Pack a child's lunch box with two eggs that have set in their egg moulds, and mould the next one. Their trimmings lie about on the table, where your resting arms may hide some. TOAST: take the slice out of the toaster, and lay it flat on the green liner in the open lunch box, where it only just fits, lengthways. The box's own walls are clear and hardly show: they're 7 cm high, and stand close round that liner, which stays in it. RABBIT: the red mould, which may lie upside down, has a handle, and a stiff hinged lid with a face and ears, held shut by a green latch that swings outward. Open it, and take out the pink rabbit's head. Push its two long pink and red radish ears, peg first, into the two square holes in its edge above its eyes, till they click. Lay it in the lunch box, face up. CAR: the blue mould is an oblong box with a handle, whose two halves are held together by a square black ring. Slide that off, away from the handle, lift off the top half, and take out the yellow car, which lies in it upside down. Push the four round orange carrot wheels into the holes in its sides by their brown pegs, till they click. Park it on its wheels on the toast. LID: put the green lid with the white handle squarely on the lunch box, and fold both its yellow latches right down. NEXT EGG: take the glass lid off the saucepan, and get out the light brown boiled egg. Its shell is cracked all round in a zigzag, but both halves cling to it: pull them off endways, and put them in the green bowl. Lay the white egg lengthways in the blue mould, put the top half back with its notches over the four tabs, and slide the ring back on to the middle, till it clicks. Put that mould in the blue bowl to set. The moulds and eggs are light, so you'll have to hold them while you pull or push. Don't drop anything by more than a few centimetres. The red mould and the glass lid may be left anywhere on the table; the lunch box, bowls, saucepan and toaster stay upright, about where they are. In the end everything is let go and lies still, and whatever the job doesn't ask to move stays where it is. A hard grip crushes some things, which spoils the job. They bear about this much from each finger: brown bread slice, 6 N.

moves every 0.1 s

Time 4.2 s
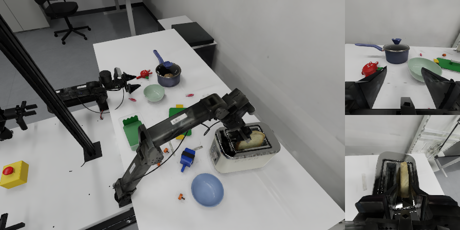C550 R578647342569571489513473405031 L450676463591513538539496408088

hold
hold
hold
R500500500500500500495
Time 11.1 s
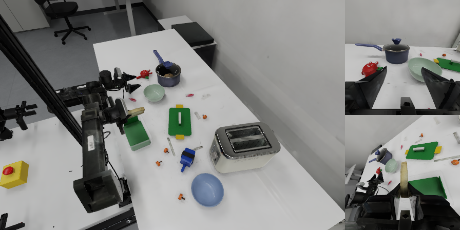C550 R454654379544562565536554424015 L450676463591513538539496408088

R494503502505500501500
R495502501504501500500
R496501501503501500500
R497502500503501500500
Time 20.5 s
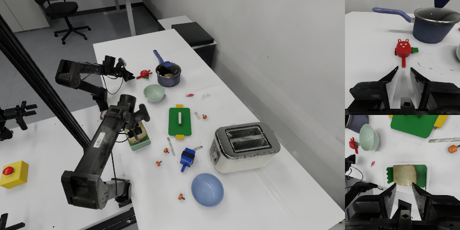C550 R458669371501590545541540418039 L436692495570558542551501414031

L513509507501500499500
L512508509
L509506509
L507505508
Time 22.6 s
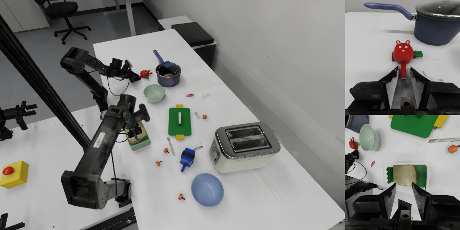C550 R458669371501589545541541418036 L444698500571556543551501414024

R499495508516501501485 L500500500499500500469
R498491515521501502490 L500500500500500500483
R497489519522501503500 L500500500500500500488
R497488520521501503500 L500485500500500500488
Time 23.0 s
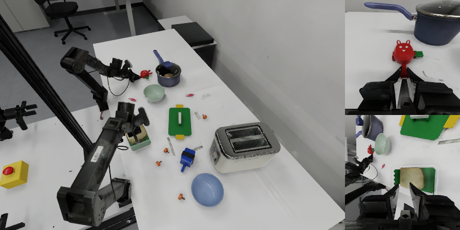C550 R457667374501577564539559429024 L444697500571556543551501414012

R497486520521501503500 L499470500500500500488
R497488516516501502500 L500469500
R497487518517501502500 L502478494502507500490
R496486520519501502500 L503485487502514500490
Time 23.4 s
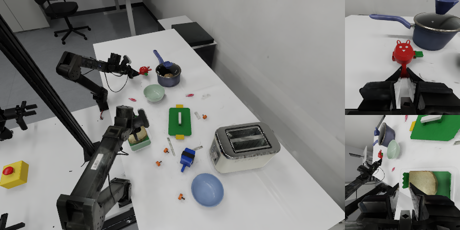C550 R456665380501562578536573442024 L444689499571557541549501413012

R496483523522501502500 L507483479505521499490
R496480525524501502500 L509481474506524498490
R497479525524502502500 L509480469507525498490
R497478524524502502500 L509479466507524498490
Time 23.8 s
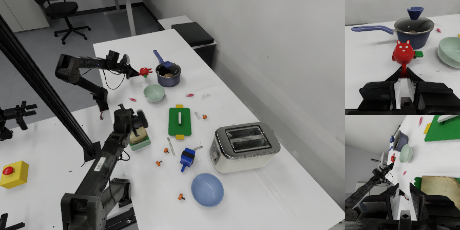C550 R455661388501540592533586462024 L446684490580555524525506403012

R497478523523502502500 L510478463506523498490
R497479521522501502500 L510477461505523498490
R498482515517501502500 L508483471504517498490
R499483512516501502500 L507483470503516497490
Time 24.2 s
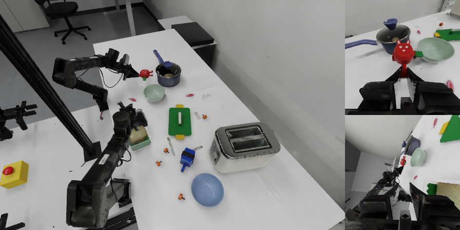C550 R454657394502520598530593481024 L449678479584554508502512401012

R498484513517501501500 L508481467503517497490
R498487511516500501500 L508479468503517497490
R498485510517500501500 L508480467503517497490
R498485509518500501500 L507479465503517498490
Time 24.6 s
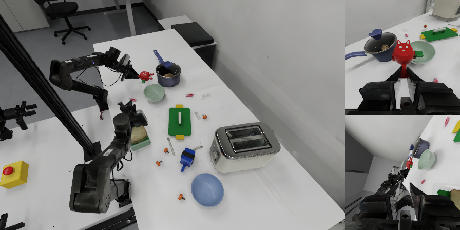C550 R454654399504502600529596497024 L451672468584554494484516403012

R498486508516501501500 L507480467503516497490
R498486506517501501500 L507479466503516497490
R498486505518501501500 L507479464503517497490
R498488503516500501500 L506480468503515497490
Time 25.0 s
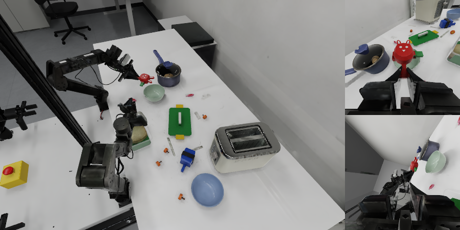C550 R454653401506485599527595513024 L454666456582553480465520408012

R498488500511500501500 L505481468502515498490
R498492499505499500500 L506479465503517498490
R498496499 L505481470503515498490
R498499500 L505483470503515498490
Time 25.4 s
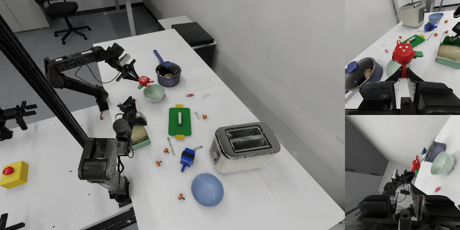C550 R453650401507479597527594519024 L456660446579553468450523416012

L505482468503517499490
L504483474503514498490
L504484475503514498490
L504485474503516499490
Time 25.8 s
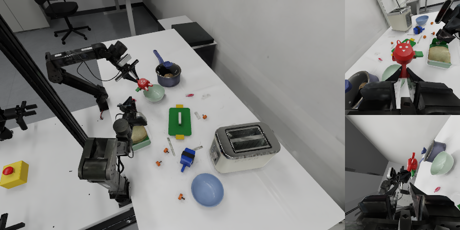C550 R453650401506479598527595519024 L458655436572555457436527428012

L503486477503514498490
L501488480503513498490
L501489482502513498490
L501489484502512498490
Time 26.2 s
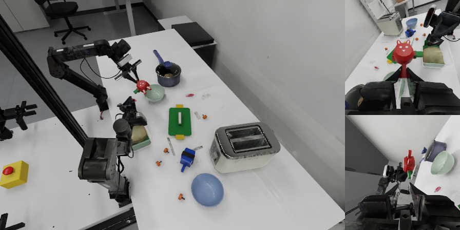C550 R453650401506479598527594519024 L459651428563557447424530442012

L500490486501510499490
L499492490500507498490
L499494491500507498490
L499493490500509499490
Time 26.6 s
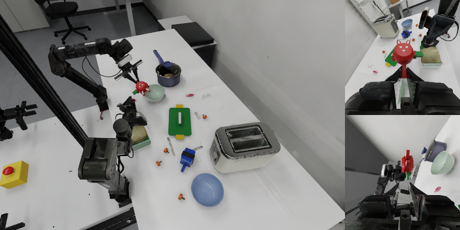C550 R453650401506479597527594519024 L460650426559558444420531449012

L500491489500511499490
L499491488500511498490
L498492487499511498490
L498493490498508498490
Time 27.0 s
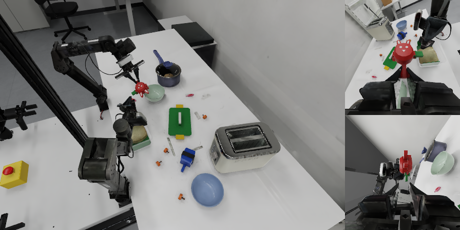C550 R453650401506479598527594519024 L460649423552560440415533458012

L498494493498505498490
L498494494498503498490
L498494495497503499490
L498494496497502499490
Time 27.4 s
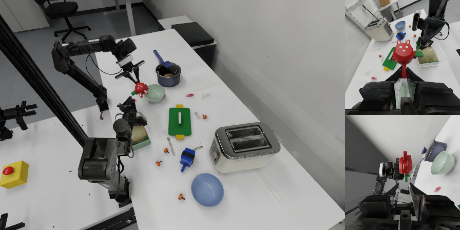C550 R453650401506479598527594519024 L460649423551560439414533460012

L498494496497502499490
L498495496
L499497497
L499498499
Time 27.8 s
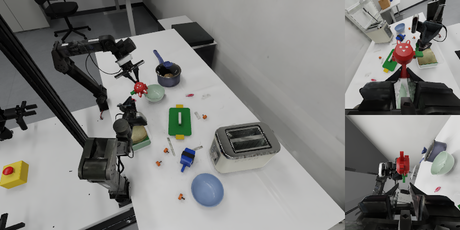C550 R453650401506479598527594519024 L460647422551558437414533461012

hold
hold
hold
hold
R499497507
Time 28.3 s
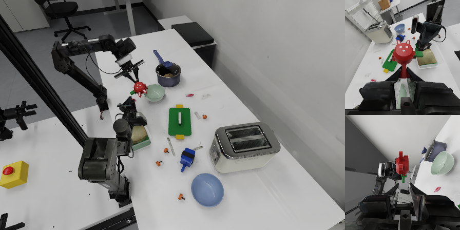C550 R453650402506478597527594519024 L459647422551558436414533461012

R498496512
R498496513499501500500
R498499511
R500500507
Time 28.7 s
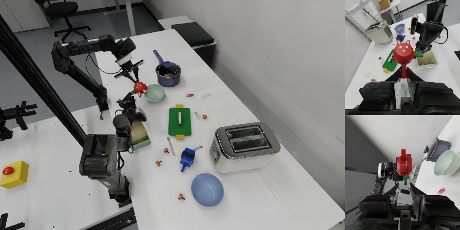C550 R452648406505478597527594520024 L459647422551558436414533461012

R501501506
R501500507
R502500508
R502500508
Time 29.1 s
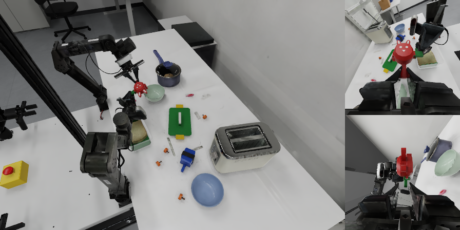C550 R452647408505478597527594520024 L459647422551558436414533461012

R501500508
R501501505
R501502502
R501502501
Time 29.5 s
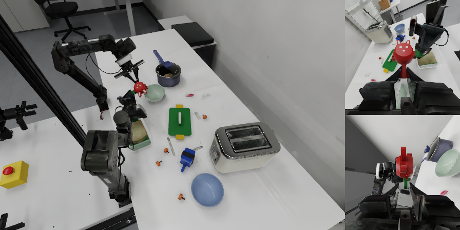C550 R452647410505479598527594519024 L460647422551558436414533461012

R501502501
R501502501
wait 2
R501500500499501500495
R500500500499501500495
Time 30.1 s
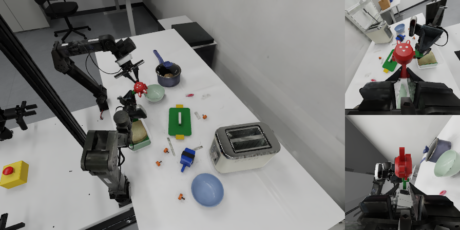C550 R452648410506480598527595518021 L460647422551558436414533461012

R500500500500500500490
R500500500500500500490
R500499500501500500492
R500499500501500500494
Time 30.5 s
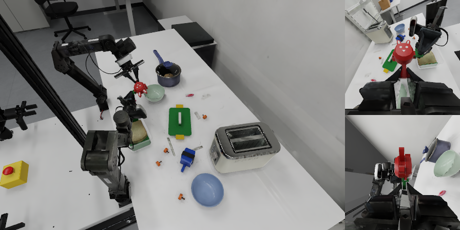C550 R452648410507480598527595518009 L460647422551558436414533461012

R500499499501500500495
R500499500500500500495
R500500500500500500495
R500500500500500500495
R500500500500500500505
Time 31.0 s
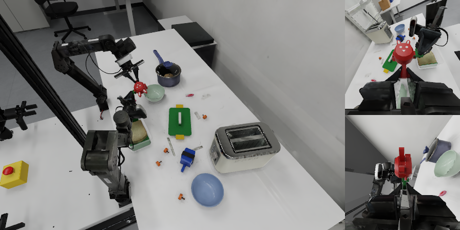C550 R452648410507479598527594518008 L460647422551558436414533461012

hold
hold
hold
R500499500496500507500
R499498500493499515500
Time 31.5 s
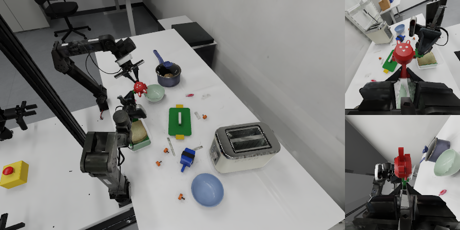C550 R452647410507482598523596516008 L459647421551558436414533461012

R500499500491499520500
R500499501490499521500
R500499501490499521500
R500499500490499521500
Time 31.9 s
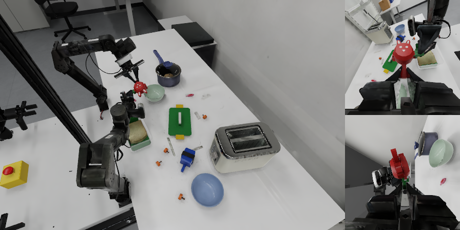C550 R452646410509496600498600504008 L460647422551557436414533461012

R501499500490499521500
R501499501490499521500
R500499501490499521500
R501499501490499521500
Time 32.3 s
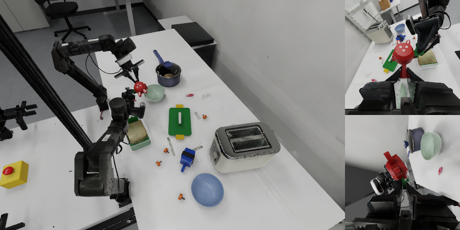C550 R452646410507510599473596492008 L460647422551558437414533461012

R501498500490499521500
R501498500491499521500
R500492499491499521500
R499486499491499521500
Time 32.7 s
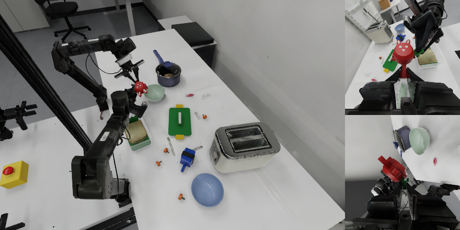C550 R452644410502523597450584481008 L460647422551558437414533461012

R501477499492499519500
R503471500493499516500
R507473502493499517500
R509478503492499519500
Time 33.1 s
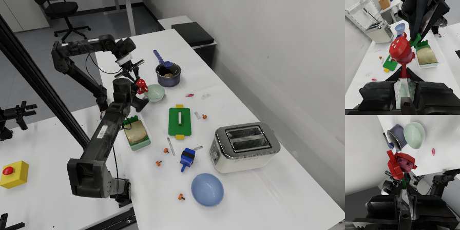C550 R454634410495532594434569472008 L460647422551558437414533461012

R509483504491499521500
R509484504491499521500
R510487504491499521500
R511490505491499521500
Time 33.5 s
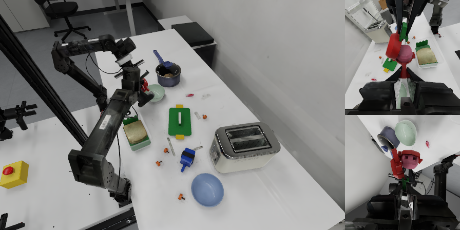C550 R459629412484541590419547464008 L460647422551558437414533461012

R512491505491499521500
R512491506491499521500
R512492506491499521500
R512493506490500521500
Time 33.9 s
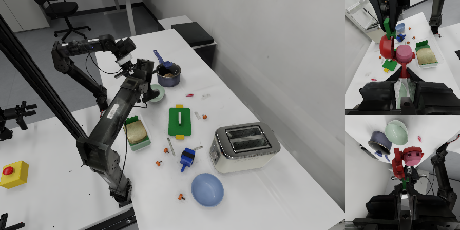C550 R464626414472546584411522459008 L460647422551558437414533461012

R513496506490500521500
R513499506491500521500
R507501504494500514500
R507501503494500513500
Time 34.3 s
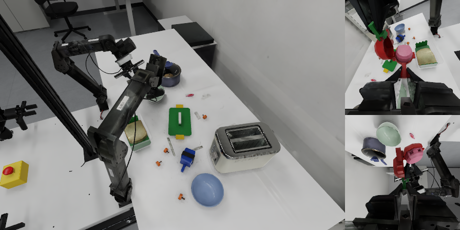C550 R468625416462547580409499458008 L459647422551558436414532461012

R508501504493500513500
R508501504493500514500
R504501503496500510500
R503501502496500509500
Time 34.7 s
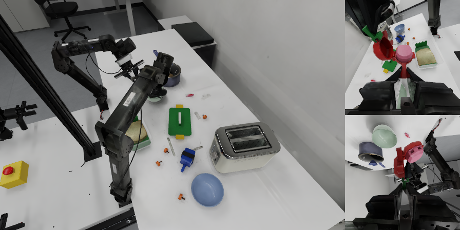C550 R471625417456546577411486458008 L459647422551558436414533461012

R505501503495500510500
R506501504494500512500
R506501504494500512500
R503501502496501508500
